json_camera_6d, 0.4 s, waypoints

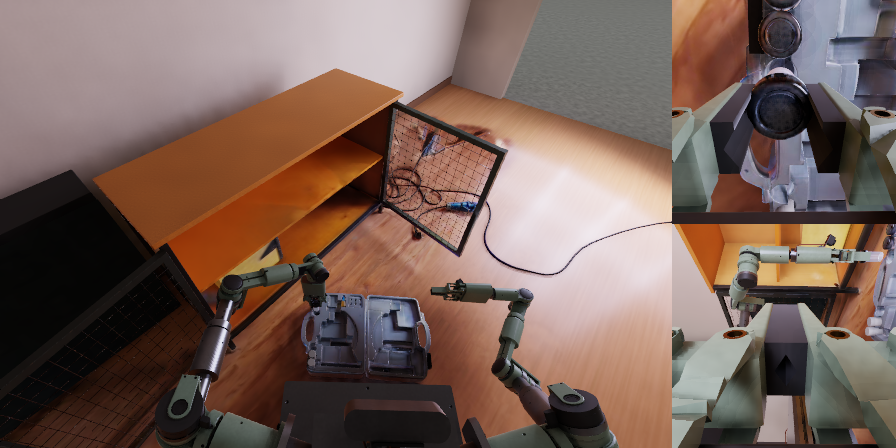R 377 255 1179, -100 -4 5, 1 66 75, 0. L -91 356 1401, 1 68 74, 100 4 -6, 29. Camera 1455, -1 -67 -74
{"right": {"position": [0.377, 0.255, 1.179], "rotation": [0.062, -0.748, 0.661, 0.014, 0.663, 0.749], "gripper": 0.000}, "left": {"position": [-0.091, 0.356, 1.401], "rotation": [0.068, -0.736, 0.674, 0.998, 0.042, -0.056], "gripper": 0.029}}

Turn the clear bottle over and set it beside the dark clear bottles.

{"right": {"position": [0.374, 0.259, 1.181], "rotation": [0.062, -0.745, 0.664, 0.017, 0.666, 0.746], "gripper": 0.000}, "left": {"position": [-0.090, 0.369, 1.413], "rotation": [0.066, -0.738, 0.671, 0.998, 0.039, -0.056], "gripper": 0.019}}
